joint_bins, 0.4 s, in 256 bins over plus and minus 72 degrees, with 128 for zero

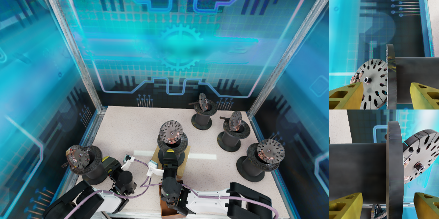R joints 71 105 50 56 73 -92, 281 25 220, 100 -2 -1, 1 2 100, 51. L joints -34 83 6 75 -85 89, 251 335 166, 63 78 0, -1 1 -100, 52. Camera -59 43 895, 68 3 -73, 5 -100 1

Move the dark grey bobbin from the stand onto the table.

126 128 129 125 128 129 121 128 128 128 128 128 128 145
